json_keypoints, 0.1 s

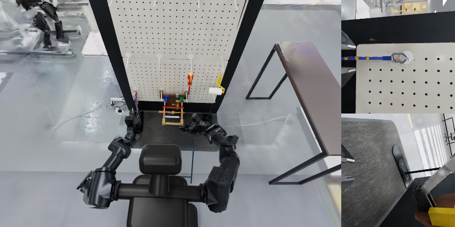R 556 -118 125, 28 83 -47, 92 -38 -13, 20. L 567 213 314, 100 0 -3, 0 -100 0, 27. Camera -149 -43 1369, 55 1 -83, 3 -100 1
{"right": {"points": [522.6, -218.5, 181.5, 537.7, -110.7, 127.2, 574.6, -126.0, 122.0]}, "left": {"points": [447.5, 212.9, 318.0, 567.5, 189.6, 314.4, 567.4, 237.0, 314.5]}}

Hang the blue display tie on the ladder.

{"right": {"points": [522.6, -218.4, 181.6, 538.2, -110.7, 127.3, 574.2, -125.6, 122.3]}, "left": {"points": [455.4, 213.1, 313.2, 575.4, 190.2, 308.8, 575.3, 236.6, 308.5]}}
